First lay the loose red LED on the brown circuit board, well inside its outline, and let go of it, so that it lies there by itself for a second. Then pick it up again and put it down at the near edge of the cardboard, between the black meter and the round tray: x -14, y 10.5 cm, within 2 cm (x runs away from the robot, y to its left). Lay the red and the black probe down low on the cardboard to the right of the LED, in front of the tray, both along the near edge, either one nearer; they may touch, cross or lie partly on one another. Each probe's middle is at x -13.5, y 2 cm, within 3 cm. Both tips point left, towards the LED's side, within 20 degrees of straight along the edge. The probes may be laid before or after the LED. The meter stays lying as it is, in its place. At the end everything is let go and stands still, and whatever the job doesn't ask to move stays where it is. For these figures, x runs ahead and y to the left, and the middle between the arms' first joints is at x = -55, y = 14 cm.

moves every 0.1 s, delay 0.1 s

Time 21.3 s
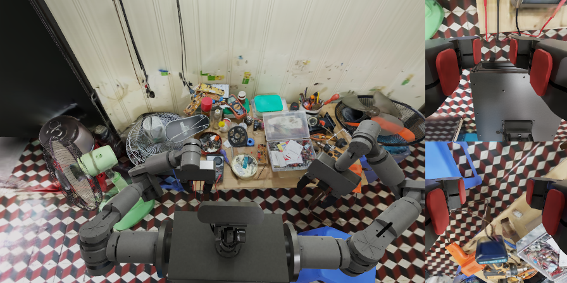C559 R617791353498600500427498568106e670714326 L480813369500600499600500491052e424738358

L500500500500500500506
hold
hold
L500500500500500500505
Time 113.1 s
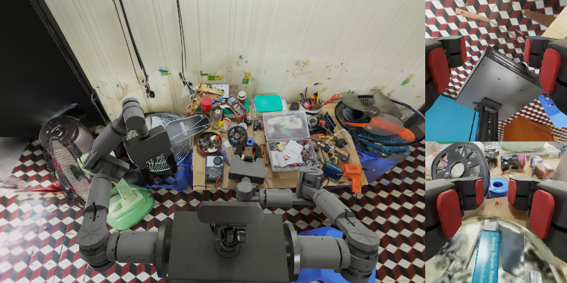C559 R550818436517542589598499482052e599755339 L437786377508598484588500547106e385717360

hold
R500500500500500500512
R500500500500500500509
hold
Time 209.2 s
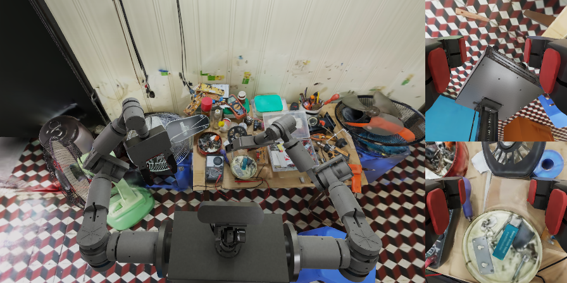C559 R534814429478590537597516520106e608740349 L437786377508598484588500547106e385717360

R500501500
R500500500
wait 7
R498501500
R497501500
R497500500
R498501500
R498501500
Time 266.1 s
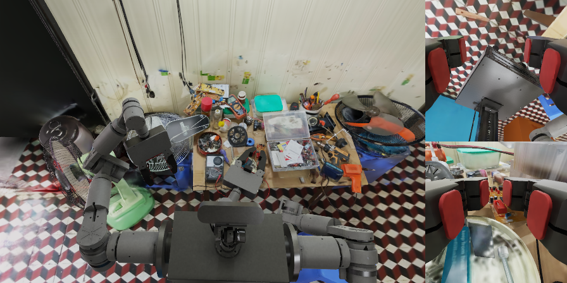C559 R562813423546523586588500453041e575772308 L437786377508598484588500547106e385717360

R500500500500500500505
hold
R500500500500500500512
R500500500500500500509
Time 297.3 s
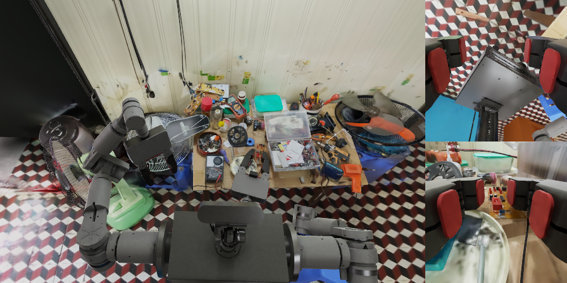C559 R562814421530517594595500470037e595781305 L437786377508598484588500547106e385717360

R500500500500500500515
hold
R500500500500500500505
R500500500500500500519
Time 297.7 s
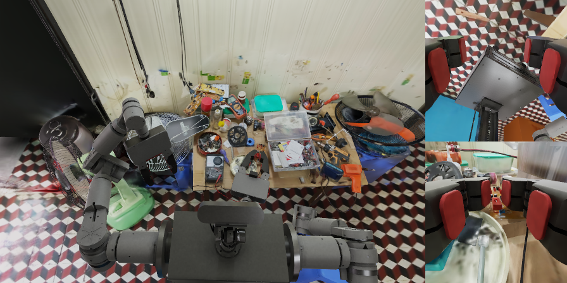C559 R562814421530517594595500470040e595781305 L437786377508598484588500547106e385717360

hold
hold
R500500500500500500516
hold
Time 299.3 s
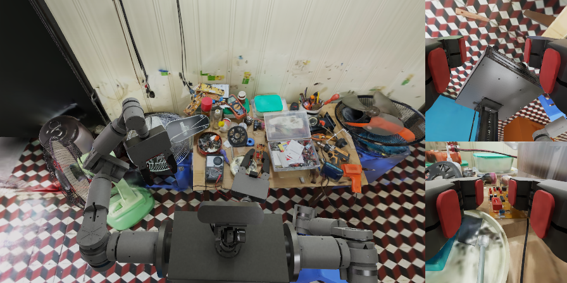C559 R562814421530517594595500470052e595781305 L437786377508598484588500547106e385717360

hold
R500500500500500500513
R500500500500500500507
hold
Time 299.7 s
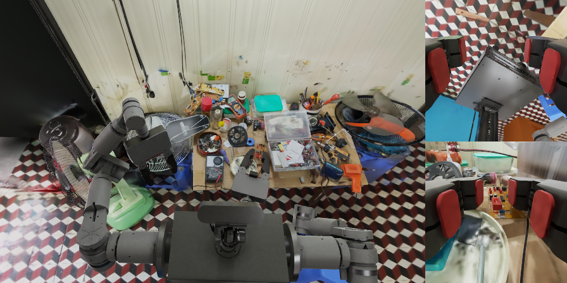C559 R562814421530517594595500470052e595781305 L437786377508598484588500547106e385717360

R500500500500500500510
R500500500500500500510
hold
R500500500500500500511
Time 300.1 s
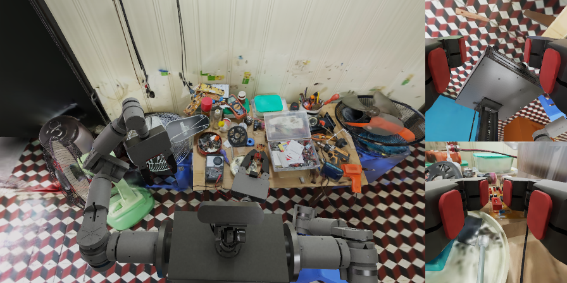C559 R562814421530517594595500470040e595781305 L437786377508598484588500547106e385717360

R500500500500500500507
hold
R500500500500500500510
R500500500500500500511
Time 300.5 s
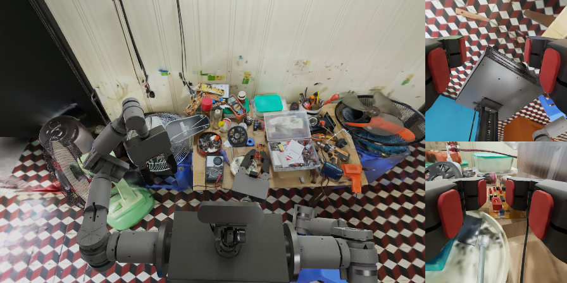C559 R562814421530517594595500470047e595781305 L437786377508598484588500547106e385717360

hold
R499500500500500500509
R499500500500500500511
hold
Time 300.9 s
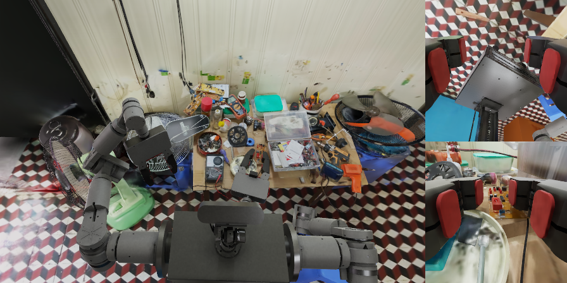C559 R562814421530517594595500470047e595781305 L437786377508598484588500547106e385717360

R500500500500500500506
R500500500500500500517
hold
R500500500500500500505
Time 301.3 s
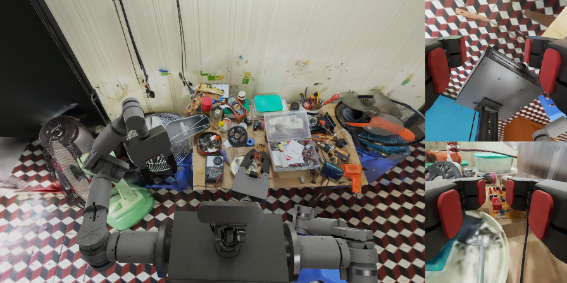C559 R562814421530517594595500470044e595781305 L437786377508598484588500547106e385717360

R500500500500500500516
hold
R500500500500500500505
R501500500500500500520
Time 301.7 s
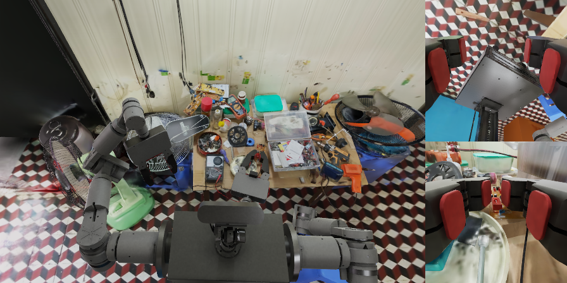C559 R562814421530517594595500470027e595781305 L437786377508598484588500547106e385717360

hold
hold
R500500500500500500513
hold
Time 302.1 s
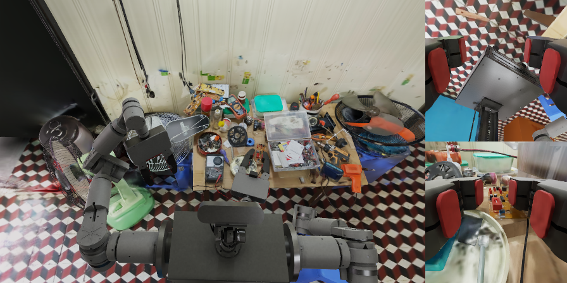C559 R562814421530517594595500470051e595781305 L437786377508598484588500547106e385717360

hold
R500500500500500500513
hold
hold
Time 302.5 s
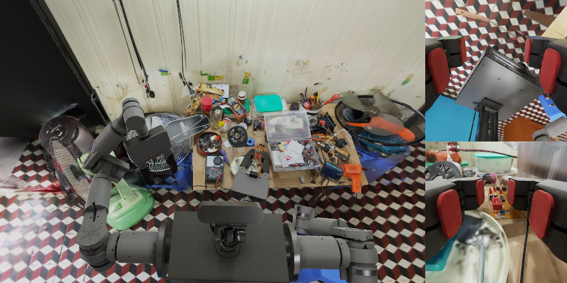C559 R562814421530517594595500470038e595781305 L437786377508598484588500547106e385717360

R500500500500500500514
hold
hold
R500500500500500500512
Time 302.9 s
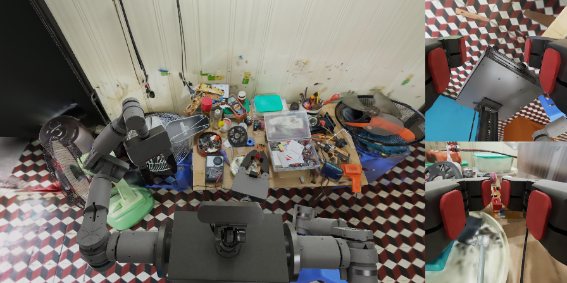C559 R562814421530517594595500470040e595781305 L437786377508598484588500547106e385717360

hold
hold
R500500500500500500515
hold
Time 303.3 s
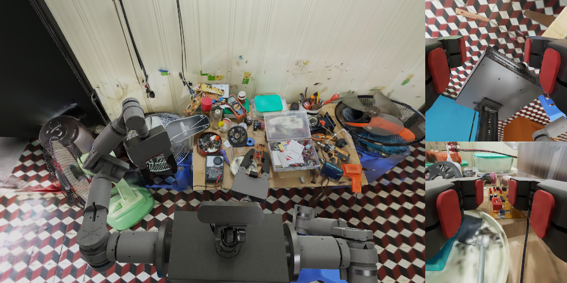C559 R562814421530517594595500470051e595781305 L437786377508598484588500547106e385717360

hold
R500500500500500500510
R500500500500500500505
hold
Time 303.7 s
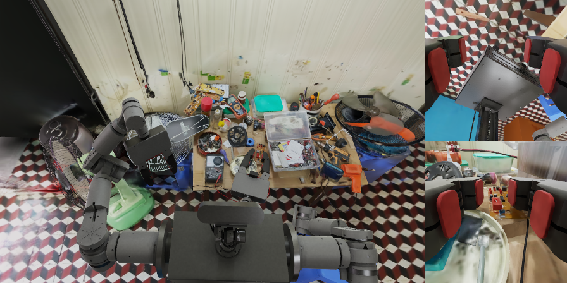C559 R562814421530517594595500470041e595781305 L437786377508598484588500547106e385717360

R500500500500500500515
hold
hold
R500500500500500500511
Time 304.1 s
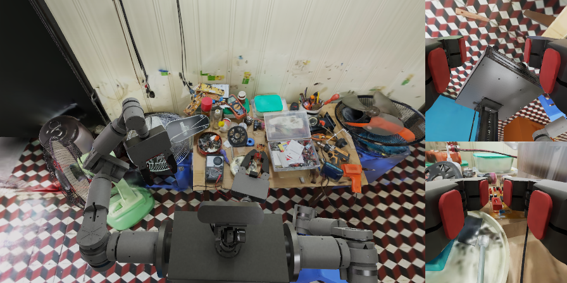C559 R562814421530517594595500470039e595781305 L437786377508598484588500547106e385717360

R500500500500500500516
hold
R500500500500500500510
R500500500500500500509
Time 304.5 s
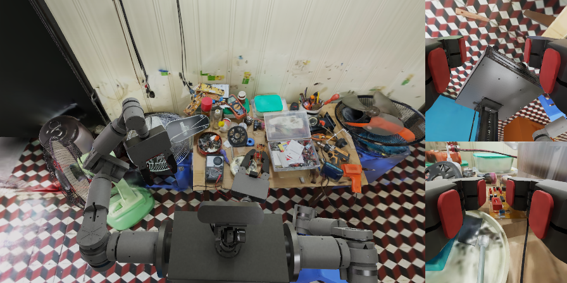C559 R562814421530517594595500470043e595781305 L437786377508598484588500547106e385717360

hold
R500500501500500500460
R500500502500500500472
hold
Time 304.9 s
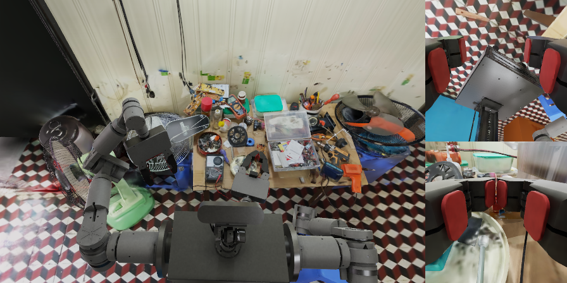C559 R562814421530517594595500470006e595781305 L437786377508598484588500547106e385717360

hold
hold
hold
hold
R500500500500500500540
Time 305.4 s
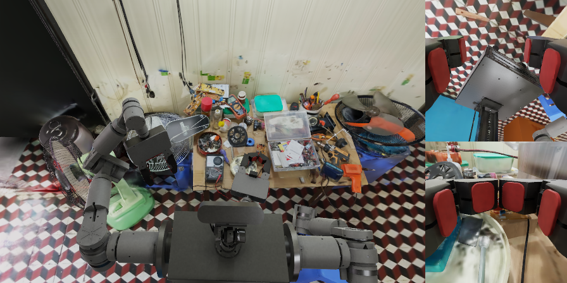C559 R562813421530517594595500470001e595781305 L437786377508598484588500547106e385717360

R500500500500500500540
R500500500501501500540
hold
R500500500500500500512
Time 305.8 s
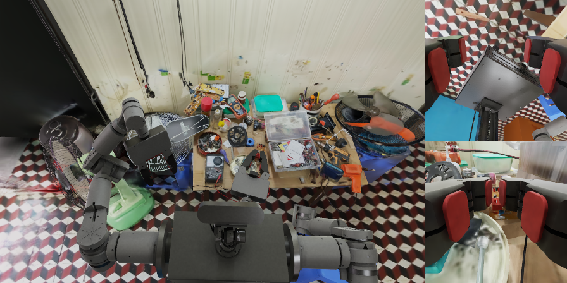C559 R562814421531516594595499469033e594780305 L437786377508598484588500547106e385717360

R500499500500500500515
hold
R500500500500500500506
R500500500500500500515
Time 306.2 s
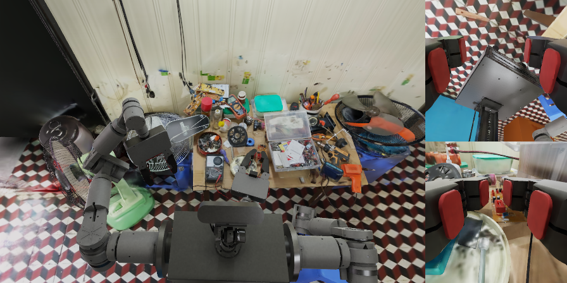C559 R562813421530516594595500469033e594780305 L437786377508598484588500547106e385717360

hold
R500500500500500500507
R500500500500500500516
hold
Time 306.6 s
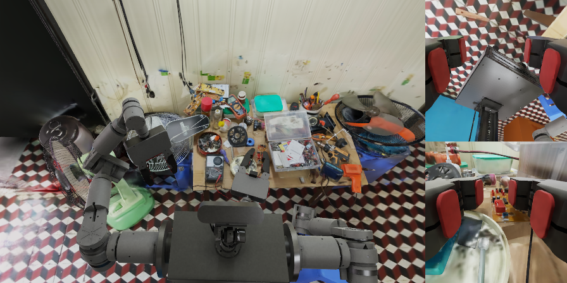C559 R562813421530516594595500469046e594780305 L437786377508598484588500547106e385717360

R500500500500500500508
R500500500500500500512
hold
R500500500500500500511
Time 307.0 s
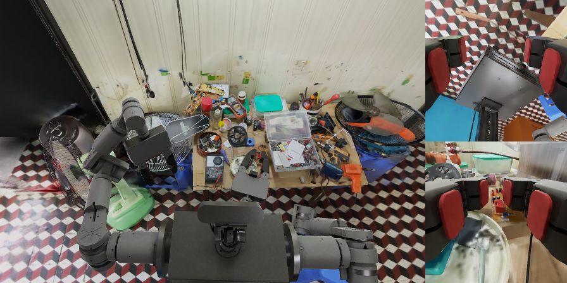C559 R562813421530516594595500469041e594780305 L437786377508598484588500547106e385717360

R499500500500500500506
hold
R500500500500500500512
R500500500500500500506
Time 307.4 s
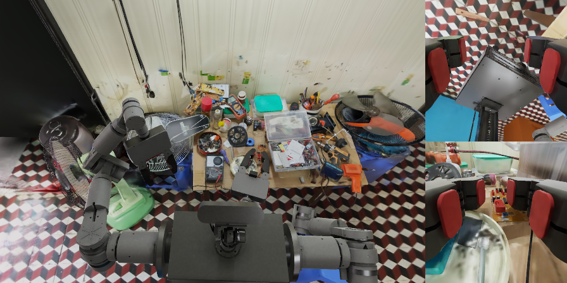C559 R562813421531516594595500469046e594780305 L437786377508598484588500547106e385717360

hold
R500500500500500500510
R500500500500500500517
hold
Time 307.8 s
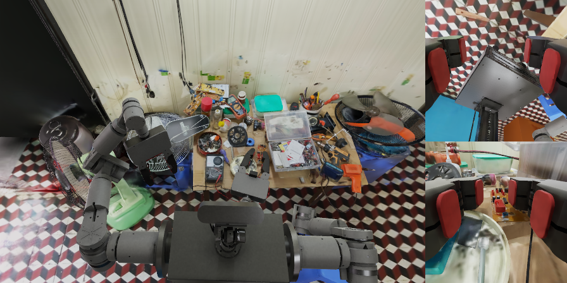C559 R562813421531516594595500469044e594780305 L437786377508598484588500547106e385717360

R500500500500500500511
R500500500500500500516
hold
R500500500500500500511
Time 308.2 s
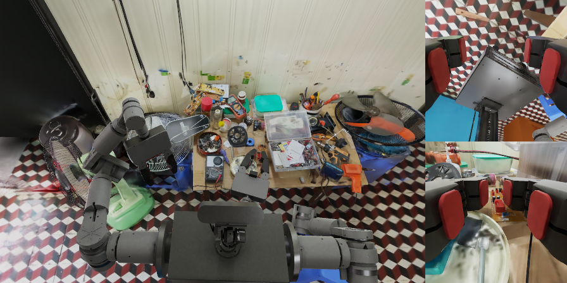C559 R562813421531516594595500469040e594780305 L437786377508598484588500547106e385717360

R500500500500500500515
hold
R500500500500500500512
R500500500500500500507
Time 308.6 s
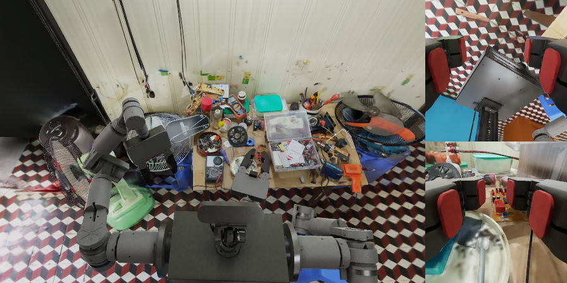C559 R562813421531516594595500469049e594780305 L437786377508598484588500547106e385717360

hold
R500500500500500500509
R500500500500500500511
hold
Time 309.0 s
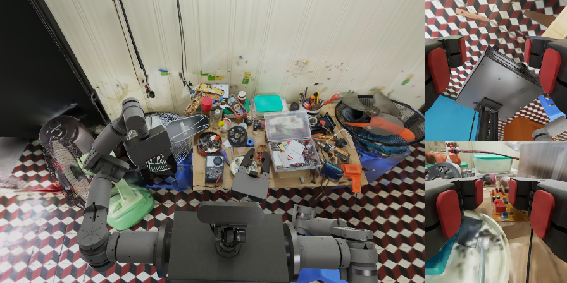C559 R562813421531516594595500469048e594780305 L437786377508598484588500547106e385717360

R500500500500500500506
R500501500500500500519
hold
R500500500500500500506
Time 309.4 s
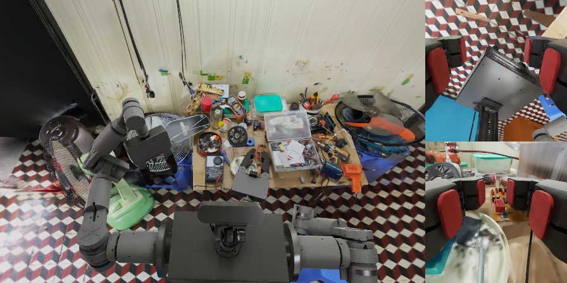C559 R562813421531516594595500469036e594780305 L437786377508598484588500547106e385717360

R500500500500500500514
R501500501
R501500502500501500500
R500500502500502500518
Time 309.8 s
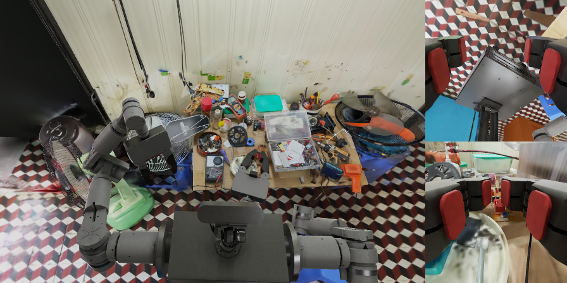C559 R562814421531516594595499469040e594780305 L437786377508598484588500547106e385717360

R500500502
R500499502
R501499502500502500512
R501500503
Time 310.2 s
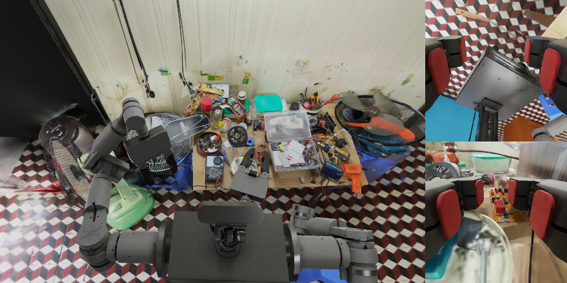C559 R563814422533516593594499467051e592780305 L437786377508598484588500547106e385717360

R500500503500502500500
R500499502500502500514
R500500501500501500508
hold
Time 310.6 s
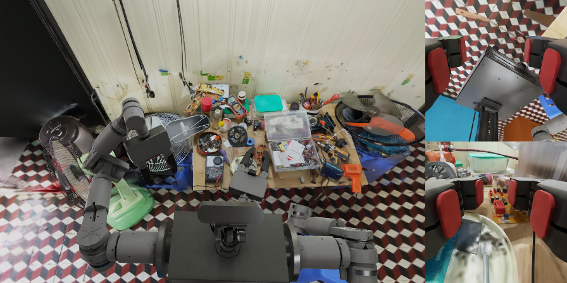C559 R563814423535516592593499464052e588779305 L437786377508598484588500547106e385717360

R500500500500500500510
R501499500500500500514
hold
R500500500500500500509
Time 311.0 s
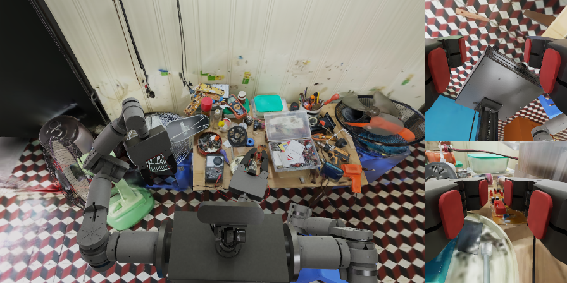C559 R563814423536516592593499464040e588778305 L437786377508598484588500547106e385717360

R500500500500500500517
hold
R500500500500500500509
R500500500500500500515
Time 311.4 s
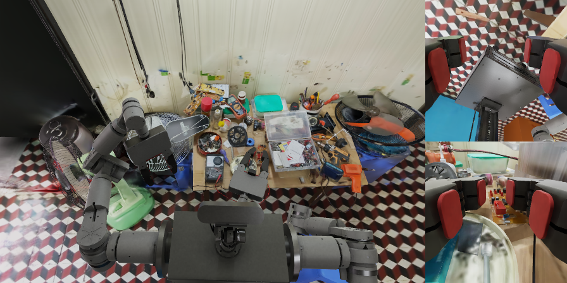C559 R563814423536516592593499464048e588778305 L437786377508598484588500547106e385717360

hold
R500500500500500500509
R500500500500500500517
hold
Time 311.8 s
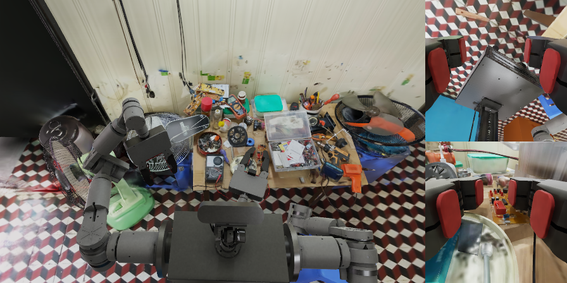C559 R563814423536516592593499464044e588778305 L437786377508598484588500547106e385717360

R500500500500500500510
R500500500500500500515
hold
R499500500500500500510
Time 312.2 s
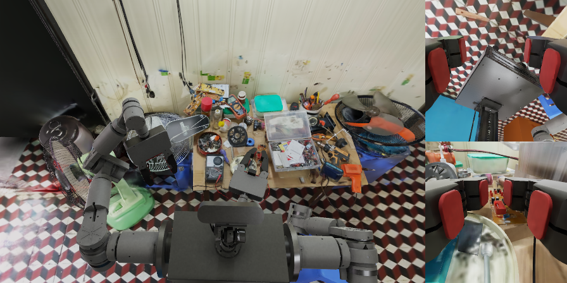C559 R563814423536516592593499464036e588778305 L437786377508598484588500547106e385717360

R500500500500500500508
hold
R500500500500500500507
R500500500500500500512
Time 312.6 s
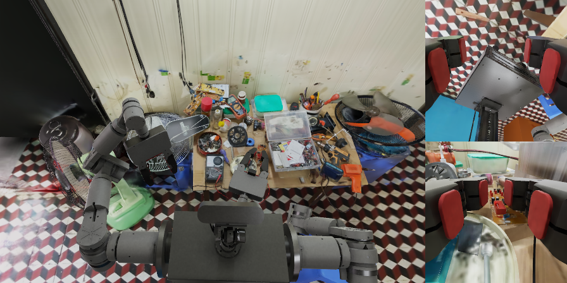C559 R563814423536516592593499464045e588778305 L437786377508598484588500547106e385717360

hold
R500500500500500500506
R500500500500500500518
hold
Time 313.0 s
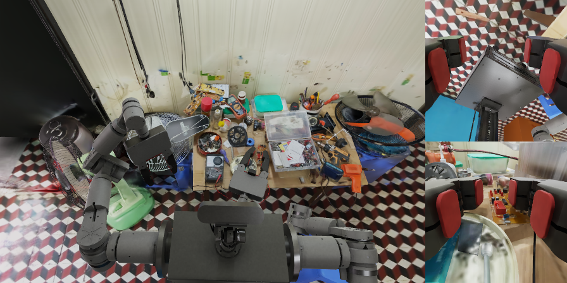C559 R563814423536516592593499464050e588778305 L437786377508598484588500547106e385717360

hold
R500500500500500500510
hold
hold
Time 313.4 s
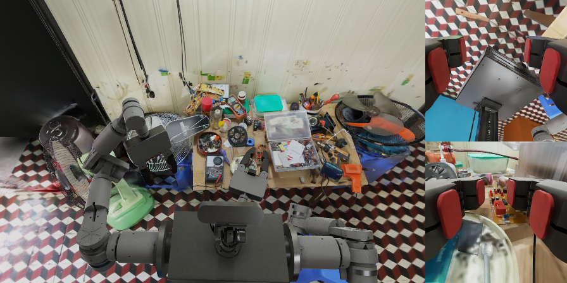C559 R563814423536516592593499464037e588778305 L437786377508598484588500547106e385717360

R500500500500500500520
hold
R500500500500500500506
R500500500500500500517
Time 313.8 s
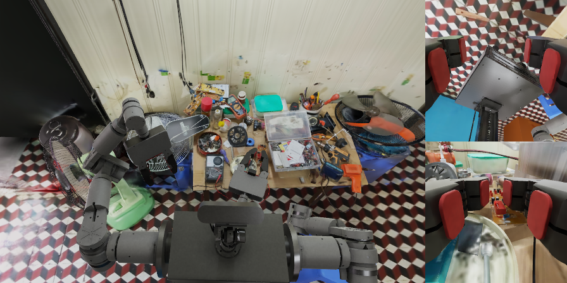C559 R563814423536516592593499464043e588778305 L437786377508598484588500547106e385717360

hold
hold
R500500500500500500512
hold
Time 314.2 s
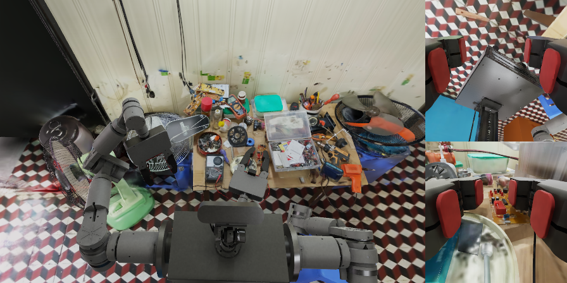C559 R563814423536516592593499464053e588778305 L437786377508598484588500547106e385717360

hold
R500500500500500500514
R500500500500500500507
hold
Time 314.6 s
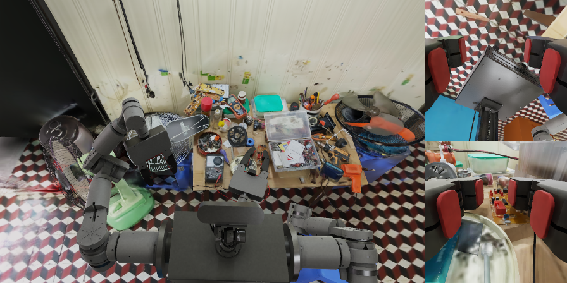C559 R563814423536516592593499464044e588778305 L437786377508598484588500547106e385717360

R500500500500500500509
R500500501500500500511
hold
R500500500500500500507
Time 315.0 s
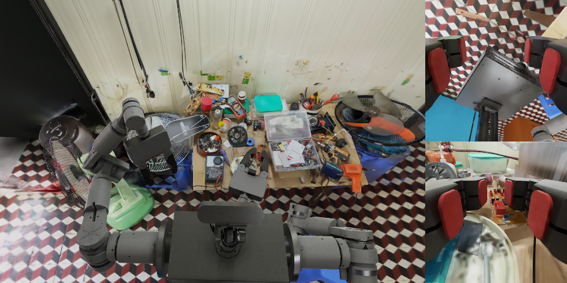C559 R563814423536516592593499464040e588778305 L437786377508598484588500547106e385717360

R500500500500500500512
hold
R500500500500500500507
R500500500500500500513
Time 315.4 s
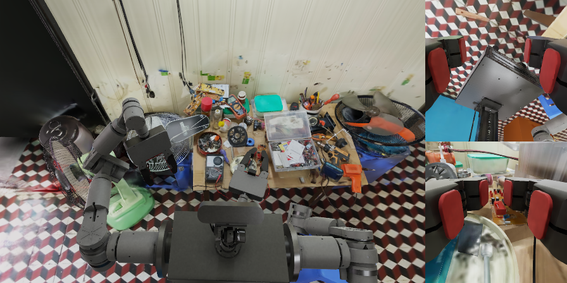C559 R563813423536516592593499464044e588778306 L437786377508598484588500547106e385717360

hold
R500500500500500500506
R500500500500500500515
hold
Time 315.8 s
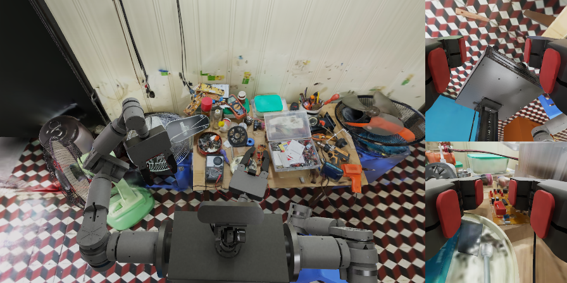C559 R563813423536516592593499464050e588778306 L437786377508598484588500547106e385717360

hold
R500500500500500500517
hold
R500500500500500500506
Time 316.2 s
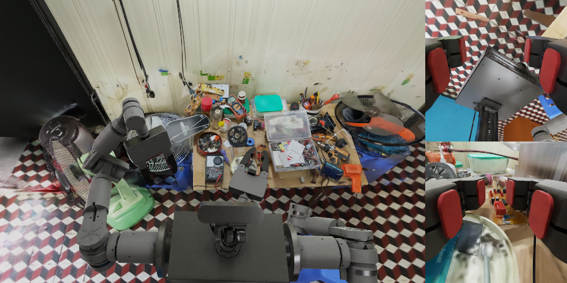C559 R563813423536516592593499464037e588778306 L437786377508598484588500547106e385717360

R500500500500500500519
hold
R500500500500500500506
R500500500500500500516
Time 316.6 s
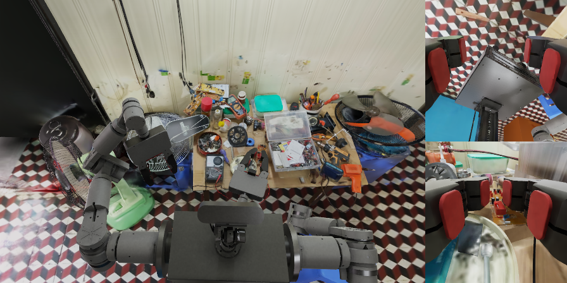C559 R563813423536516592593499464042e588778306 L437786377508598484588500547106e385717360

hold
hold
R500500500500500500519
hold
